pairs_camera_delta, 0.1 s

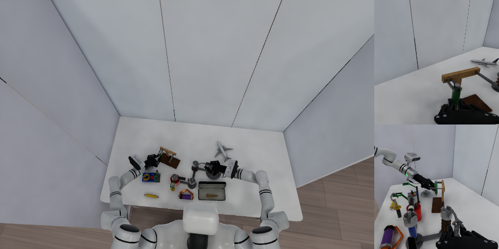R 121 248 1266, -81 -10 58, 40 -82 42, 21. L -175 203 1331, 62 -36 70, 72 62 -32, 16. Camera 1349, -1 -46 -89

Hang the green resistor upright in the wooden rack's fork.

R: position x=+0 y=+0 z=+0 rotation rx=+0.0 ry=+0.1 rz=+0.0 grip=+1 | L: position x=+1 y=-4 z=+3 rotation rx=-0.1 ry=-0.1 rz=-0.1 grip=-16
